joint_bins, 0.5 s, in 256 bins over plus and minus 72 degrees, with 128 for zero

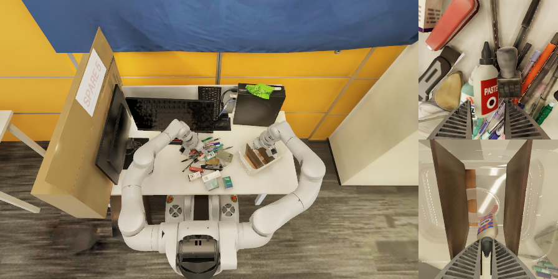R joints 9 -62 -109 -86 -98 56 -10, 583 -344 103, 27 13 -95, -48 88 -1, 14. L joints 7 14 98 -51 106 -53 25, 591 -29 35, 8 -39 -92, 77 61 -19, 52. Camera -130 -25 1473, 49 -2 -87, -3 -100 1

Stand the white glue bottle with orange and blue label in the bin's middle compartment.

128 128 128 128 128 128 128 21 128 128 128 128 128 128 128 109
